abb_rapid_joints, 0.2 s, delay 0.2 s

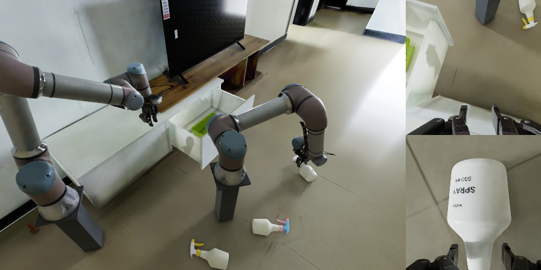R joints 7 -12 79 -156 -91 -93, 213 -1032 56, 0 1 -100, -19 98 1, 60. L joints 26 -78 109 -125 -97 -116, 333 -49 541, -8 -9 -99, -80 60 1, 36. Camera -603 -117 1314, 70 -16 -69, -22 -98 0
T_ROB_R: MoveAbsJ [6.9,-12.4,78.9,-156.0,-90.5,-93.5], vmax, fine, tool0;
T_ROB_R: g_MoveTo 60.4;
T_ROB_L: MoveAbsJ [26.4,-77.5,109.4,-124.7,-96.7,-115.9], vmax, fine, tool0;
T_ROB_L: g_MoveTo 35.9;

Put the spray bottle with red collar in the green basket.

T_ROB_R: MoveAbsJ [6.9,-11.6,78.1,-156.1,-90.5,-93.5], vmax, fine, tool0;
T_ROB_R: g_MoveTo 60.3;
T_ROB_L: g_MoveTo 35.8;
